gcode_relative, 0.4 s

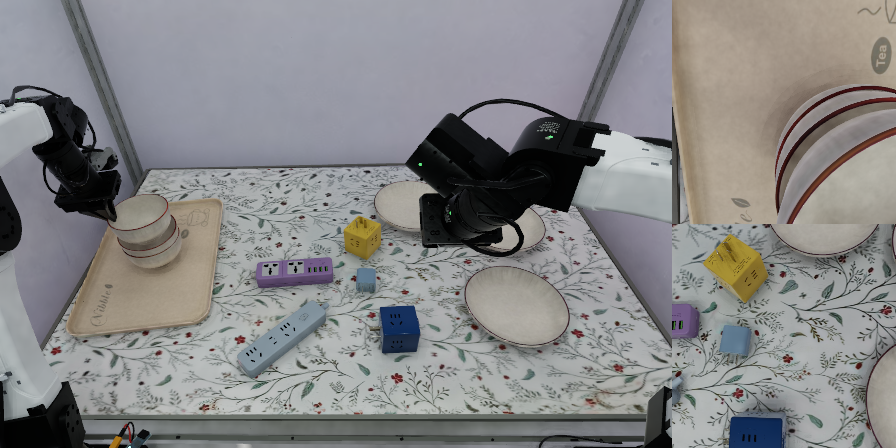R 256 -125 234, 59 12 -80, 9 -99 -8, 44. L 417 476 132, 20 -5 -98, 12 -99 7, 4. Camera -199 12 654, 75 3 -66, 1 -100 -2

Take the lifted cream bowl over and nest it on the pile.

T1 G91 G1 X0.0 Y0.0 Z0.0 A0.0 B0.0 C0.0 S43.5
T2 G91 G1 X0.0 Y0.0 Z-11.3 A0.0 B0.0 C0.0 S0.0
